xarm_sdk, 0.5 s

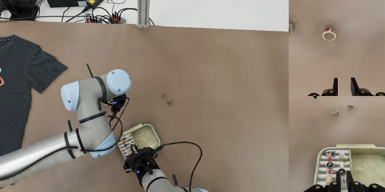R 326 -7 51, 62 35 -71, 49 -87 0, 13. L 532 192 60, 16 48 -86, -95 33 1, 24. Camera 211 -28 844, 40 -1 -92, 3 -100 3
right.set_servo_cartesian([326.2, -7.4, 51.5, 179.9, -45.1, 29.6])
right.set_gripper_position(127)
left.set_servo_cartesian([532.3, 192.4, 59.7, 179.6, 30.6, -109.2])
left.set_gripper_position(231)

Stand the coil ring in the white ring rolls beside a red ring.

right.set_servo_cartesian([342.5, -27.9, 82.1, 177.9, -42.8, 31.7])
right.set_gripper_position(251)
left.set_servo_cartesian([531.6, 188.2, 58.1, 179.7, 30.6, -109.2])
left.set_gripper_position(225)
